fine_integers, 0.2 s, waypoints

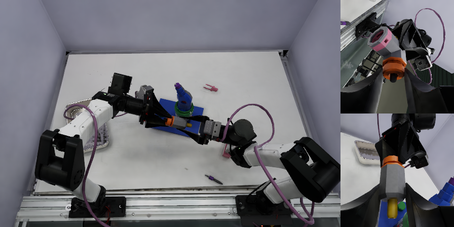R 235 -2 214, 19 97 17, 84 -25 49, 38. L 249 51 224, -7 -95 -31, 41 -31 86, 34. Camera -155 47 969, 50 -1 -87, -1 -100 1
23531,-225,21383,-9878,-13732,-18263,3788,24856,5149,22431,18698,3505,-3497,3374

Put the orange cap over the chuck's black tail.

23437,-123,21581,-9789,-13733,-18245,0,24862,4764,22709,18810,686,-1759,0
